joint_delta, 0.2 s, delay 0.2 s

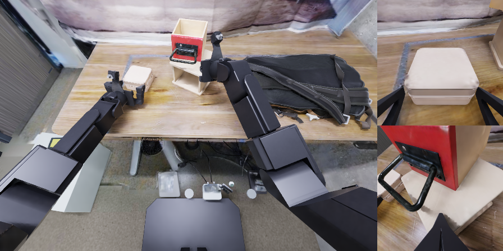R joints -28 3 22 -84 -26 -2 52, 680 -25 123, 71 46 -53, 41 -89 -21, 0. L joints 20 -30 -29 73 36 1 -6, 680 259 41, 94 -24 -26, -25 -97 0, 99. Torso joints 20. Base. Camera 218 24 509, 50 0 -87, 0 -100 0

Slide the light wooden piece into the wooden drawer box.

R504501502508501499502500 L502502500499500500500501 B500500500
